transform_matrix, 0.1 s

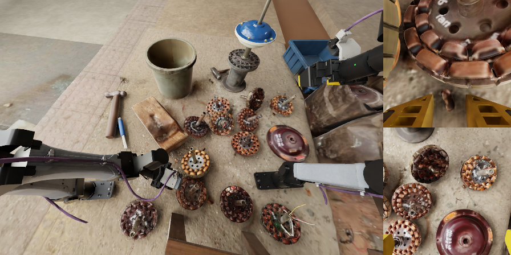R 277 -445 315, 46 -1 -89, 1 -100 1, 93. L 19 46 13, -27 -63 -73, -92 39 0, 24. Camera -33 -5 617, 45 -5 -89, -5 -100 3
right matrix: 0.889 0.013 0.458 0.277 0.018 -1.000 -0.006 -0.445 0.458 0.014 -0.889 0.315; gripper: 0.093
left matrix: -0.286 -0.921 -0.266 0.019 -0.674 0.391 -0.627 0.046 0.681 0.000 -0.732 0.013; gripper: 0.024

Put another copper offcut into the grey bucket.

right matrix: 0.888 0.014 0.459 0.277 0.019 -1.000 -0.006 -0.445 0.459 0.014 -0.888 0.315
left matrix: -0.286 -0.921 -0.266 0.019 -0.692 0.390 -0.608 0.047 0.663 0.010 -0.749 0.009
